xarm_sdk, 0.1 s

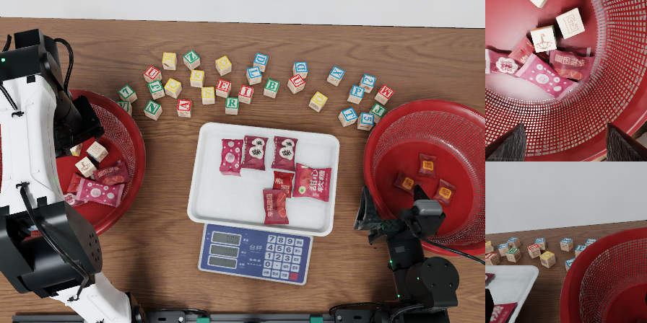R 240 -237 186, 100 6 -7, 5 -100 -9, 100. L 332 342 186, -1 -1 -100, 53 -85 0, 53. Camera 27 70 913, 35 -4 -94, -1 -100 4
right.set_servo_cartesian([240.3, -237.2, 185.9, -130.4, -83.5, -46.6])
right.set_gripper_position(849)
left.set_servo_cartesian([332.4, 342.1, 186.0, -179.9, 0.7, 32.3])
left.set_gripper_position(445)

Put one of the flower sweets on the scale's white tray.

right.set_servo_cartesian([240.3, -237.2, 186.1, -129.2, -83.5, -47.8])
right.set_gripper_position(850)
left.set_servo_cartesian([312.2, 363.1, 158.8, -179.8, 1.1, 13.8])
left.set_gripper_position(464)
